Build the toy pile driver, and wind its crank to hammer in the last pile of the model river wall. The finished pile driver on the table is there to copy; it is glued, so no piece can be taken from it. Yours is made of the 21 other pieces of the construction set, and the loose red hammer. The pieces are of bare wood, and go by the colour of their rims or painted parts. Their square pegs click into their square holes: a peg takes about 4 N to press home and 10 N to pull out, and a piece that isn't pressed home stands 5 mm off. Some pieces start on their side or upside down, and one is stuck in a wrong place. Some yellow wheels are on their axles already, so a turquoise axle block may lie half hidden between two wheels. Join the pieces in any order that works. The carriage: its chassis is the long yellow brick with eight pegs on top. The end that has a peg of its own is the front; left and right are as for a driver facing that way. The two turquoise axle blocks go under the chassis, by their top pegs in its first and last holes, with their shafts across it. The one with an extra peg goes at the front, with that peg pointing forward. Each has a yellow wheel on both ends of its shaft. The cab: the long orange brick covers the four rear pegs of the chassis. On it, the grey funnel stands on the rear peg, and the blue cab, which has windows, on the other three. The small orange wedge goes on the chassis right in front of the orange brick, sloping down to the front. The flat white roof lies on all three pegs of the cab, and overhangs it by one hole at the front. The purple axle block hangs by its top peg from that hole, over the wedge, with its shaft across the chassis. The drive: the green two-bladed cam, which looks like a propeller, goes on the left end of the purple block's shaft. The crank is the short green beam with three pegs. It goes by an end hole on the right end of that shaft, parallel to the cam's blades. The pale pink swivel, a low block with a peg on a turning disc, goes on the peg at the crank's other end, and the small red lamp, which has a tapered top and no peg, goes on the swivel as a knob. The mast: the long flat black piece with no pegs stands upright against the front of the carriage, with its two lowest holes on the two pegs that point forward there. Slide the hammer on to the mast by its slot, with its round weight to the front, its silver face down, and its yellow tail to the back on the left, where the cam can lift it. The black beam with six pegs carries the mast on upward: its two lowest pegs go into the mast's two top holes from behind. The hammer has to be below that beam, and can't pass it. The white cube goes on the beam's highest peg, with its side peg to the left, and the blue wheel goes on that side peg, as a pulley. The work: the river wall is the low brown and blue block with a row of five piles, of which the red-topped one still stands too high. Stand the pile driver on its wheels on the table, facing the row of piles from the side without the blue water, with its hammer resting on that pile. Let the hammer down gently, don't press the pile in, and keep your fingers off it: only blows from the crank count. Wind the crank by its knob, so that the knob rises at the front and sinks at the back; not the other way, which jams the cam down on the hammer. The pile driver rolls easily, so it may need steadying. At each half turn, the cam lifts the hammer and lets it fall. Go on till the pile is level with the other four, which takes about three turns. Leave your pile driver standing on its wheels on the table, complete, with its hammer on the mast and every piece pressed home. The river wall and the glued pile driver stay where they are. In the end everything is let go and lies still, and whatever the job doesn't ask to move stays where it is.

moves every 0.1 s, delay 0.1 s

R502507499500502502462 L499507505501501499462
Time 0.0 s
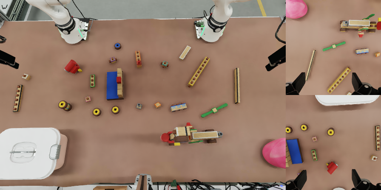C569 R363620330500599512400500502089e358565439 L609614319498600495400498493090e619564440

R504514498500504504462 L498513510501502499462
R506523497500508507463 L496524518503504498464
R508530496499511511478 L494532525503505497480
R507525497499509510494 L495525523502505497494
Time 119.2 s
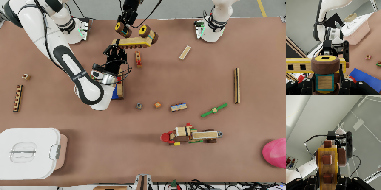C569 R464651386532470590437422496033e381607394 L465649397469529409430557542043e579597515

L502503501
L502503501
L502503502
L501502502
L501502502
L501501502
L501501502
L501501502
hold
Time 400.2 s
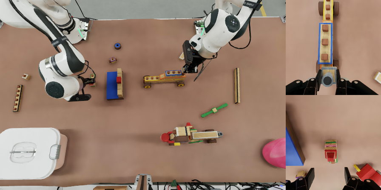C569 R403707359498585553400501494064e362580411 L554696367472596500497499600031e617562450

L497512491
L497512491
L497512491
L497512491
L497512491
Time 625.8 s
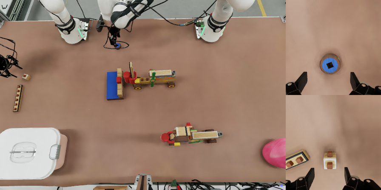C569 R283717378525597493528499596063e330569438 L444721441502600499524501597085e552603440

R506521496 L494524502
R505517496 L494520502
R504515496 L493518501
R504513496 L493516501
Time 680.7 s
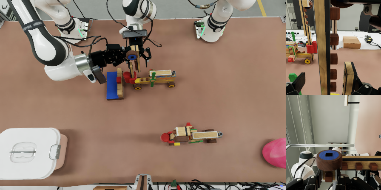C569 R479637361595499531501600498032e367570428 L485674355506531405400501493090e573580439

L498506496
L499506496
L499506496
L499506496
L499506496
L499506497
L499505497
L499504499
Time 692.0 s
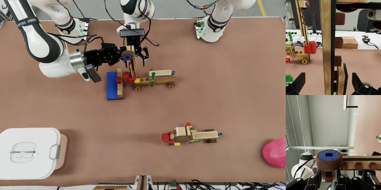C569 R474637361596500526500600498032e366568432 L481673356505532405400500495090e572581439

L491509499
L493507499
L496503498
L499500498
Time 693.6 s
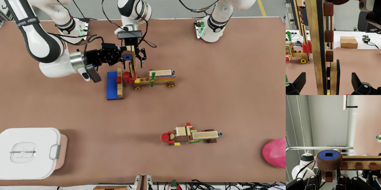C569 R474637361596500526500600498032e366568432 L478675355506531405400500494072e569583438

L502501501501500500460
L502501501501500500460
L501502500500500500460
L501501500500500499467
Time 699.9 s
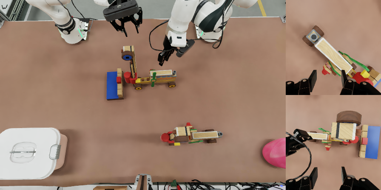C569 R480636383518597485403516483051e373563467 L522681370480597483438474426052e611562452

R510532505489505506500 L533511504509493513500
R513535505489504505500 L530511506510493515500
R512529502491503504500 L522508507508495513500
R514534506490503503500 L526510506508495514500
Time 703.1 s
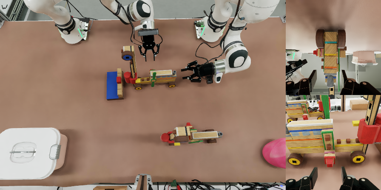C569 R502708391507551414400504494051e411593428 L550704364404526494506500400052e606577415

R503506493 L498503499
R503506495
R503505498
R503504499 L501498500
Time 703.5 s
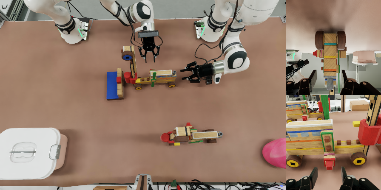C569 R502709389507550414400504494051e411594427 L550706364403526494506500400052e605578414

R503503500 L501498500
R503502500 L501498500
R502503501 L501498500
R501502500 L501498500
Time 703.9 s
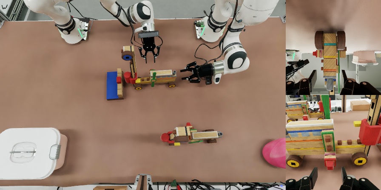C569 R503709389508550414400504493051e411594427 L549706364403526495506500400052e605578414

L501498500
L501498501
L500498501
L500498501
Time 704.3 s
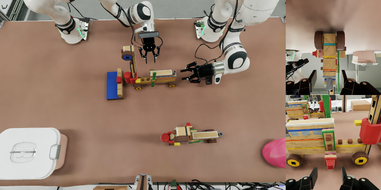C569 R503710389508549413400504493051e412595427 L550706364404526494506499400052e605578414

L500498501
L500498501
R501502497500500501512 L496499501500500500512
R501504493500500502512 L492500500500500500512
R503508487500500504512 L485502500500500500511
R504511483500500506500 L480504499
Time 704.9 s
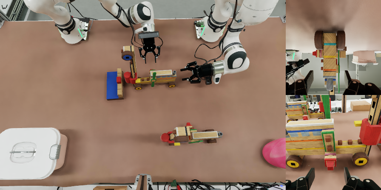C569 R503710388507549413400504494063e412595426 L549705364403525494506499400064e604578414

R504513480500500507500 L476506499
R505514481501500506500 L475509499
R504511486501499505500 L481510498
R504510488501499503500 L484512497
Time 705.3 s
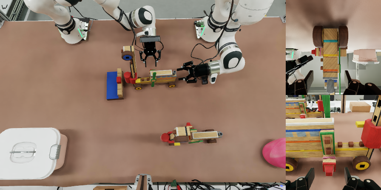C569 R504713382504549413400500495063e413599425 L542705365403524494506499400064e602578415

R504508490501499503500 L487512496
R503507490 L488513495
R503507492501498502500 L489514496
R503507492 L489514496
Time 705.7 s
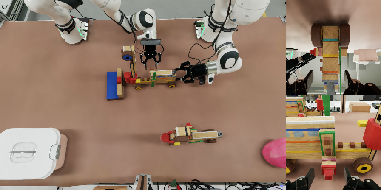C569 R504715379503548412400499495063e414601423 L539705364403524494506499400064e601578415

R503507492502498502500 L489514496
R503507493502498502500 L490514496
R503506494503498501500 L491513497
R503506496503498501500 L493513497
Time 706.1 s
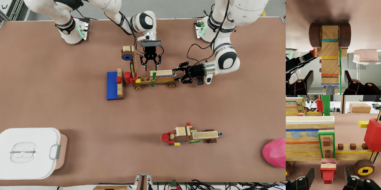C569 R504716377503547412400498495063e415602423 L537706364403524494506499400064e600579415

R503505497503498501500 L494512497
R503505498503498501500 L496511497
R503505499503498501500 L496511497
R502505499503498502500 L497511497
R502504499503498502500 L497511497
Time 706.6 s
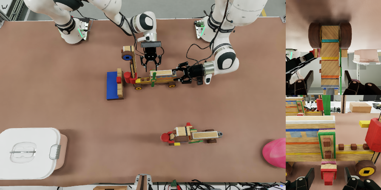C569 R504716376503548412400499495063e415602423 L536706364403524494506499400064e599579414

R502504499503498502500 L497510497
R501503499 L498507497
R500502499 L500504498
L501501498
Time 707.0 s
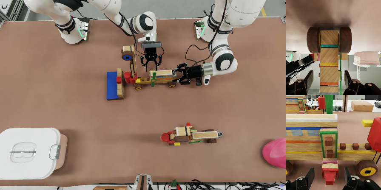C569 R505717376504549413400497494063e414602422 L535709364404526495505499400064e598580413

L502498499
L502497499
L501497500
L500497501
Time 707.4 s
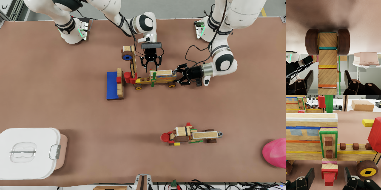C569 R505717376504550413400497493064e414602422 L535710363404526494506500400064e598581412

L500497502
L500497502
L500497502
L500497502
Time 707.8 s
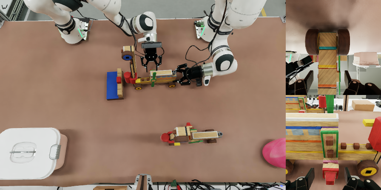C569 R505717376505550414400497493064e414602422 L535710363404526494506500400064e598581412

L500497501
L500497501
R498501500 L499496502
R497501499 L499496502
R498501499 L499496502
R498501499 L499496502
L499496501
L500496501
L500497502
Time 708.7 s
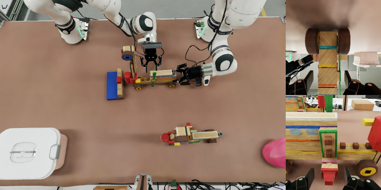C569 R505718376504550414400497493064e414602422 L535709363403526494506499400064e599581412

L500499502
L501500502
hold
hold
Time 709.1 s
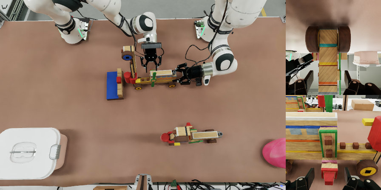C569 R505718376504550414400497493064e414602422 L535708363403525494506499400064e599580413

hold
hold
R499499500499500500460 L500501500500500499460
R499499500499500500460 L500501500500500499460
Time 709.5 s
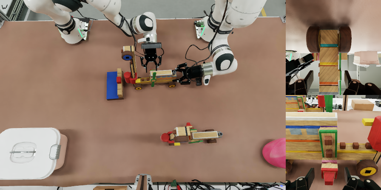C569 R505718376504550414400497493063e414602422 L535708364403525494506499400063e599580413

R499499500499500500460 L500500500500500499460
R499499500499500500460 L499500500501501500460
R500499500499500499468 L499500501501501500469
R500499500499500499468 L499500501501501500469
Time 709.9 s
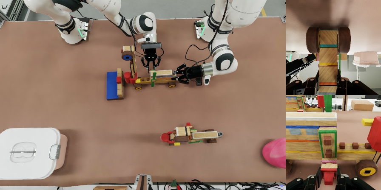C569 R504718376504550414400497494032e414602422 L535709363404526494506499400033e599580413

R500499500499500499468 L499500501501501500469
hold
hold
hold
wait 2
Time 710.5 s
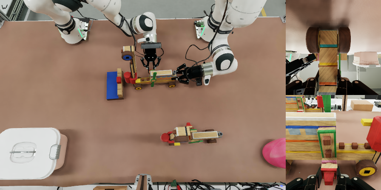C569 R504718376504550413400497494032e414602422 L535709363404526494506500400032e599580413

hold
hold
hold
hold
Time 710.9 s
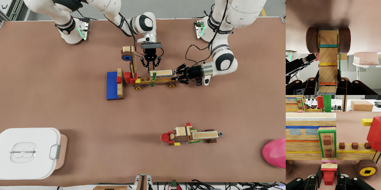C569 R504717376504549413400498494032e414602422 L535709363404526494506500400032e599580413

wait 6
R498499500 L500501501
R495499501 L500502500
R489498500
R484497500
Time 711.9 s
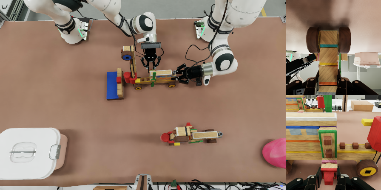C569 R504718376504549413400497494032e414602422 L535709363404526495505500400032e599580413

R479494499
R476492499
R475488499 L501502499
R475486499 L501502499
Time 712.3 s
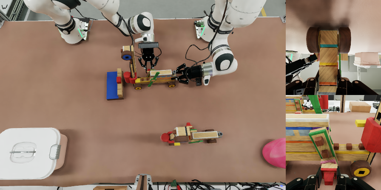C569 R499717376504548412400497494032e412599422 L535709364404526495505500400032e599580413

R477483499 L501502499
R479480499 L501502499
R481477500 L501502499
R483475500
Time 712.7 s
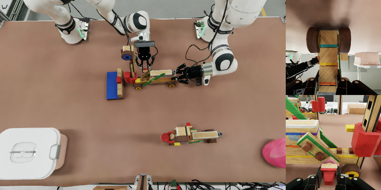C569 R494713375505547412400497493032e409594423 L535709364404526495505500400032e599580413

R485473501
R487472501503501500490
R491471501503502500490
R493471501503502500490
